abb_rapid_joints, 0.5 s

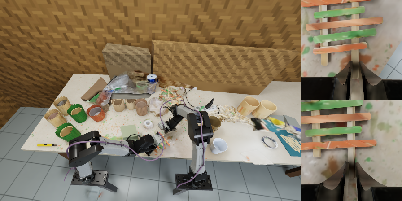R joints 13 119 79 -66 -39 -116, 300 -157 30, -35 56 -75, 84 54 1, 10. L joints -66 103 47 13 -5 -5, 187 -71 31, 39 -63 -67, -85 -52 0, 10. Camera -126 -51 903, 65 1 -76, 3 -100 1
T_ROB_R: MoveAbsJ [12.7,119.3,79.3,-66.3,-38.7,-115.6], vmax, fine, tool0;
T_ROB_R: g_MoveTo 9.8;
T_ROB_L: MoveAbsJ [-65.6,103.1,47.5,13.3,-5.1,-4.7], vmax, fine, tool0;
T_ROB_L: g_MoveTo 10.0;

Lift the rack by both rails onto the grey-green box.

T_ROB_R: MoveAbsJ [12.7,119.3,79.6,-66.9,-38.9,-115.2], vmax, fine, tool0;
T_ROB_R: g_MoveTo 0.0;
T_ROB_L: MoveAbsJ [-65.6,103.1,47.5,12.7,-5.1,-4.7], vmax, fine, tool0;
T_ROB_L: g_MoveTo 0.0;
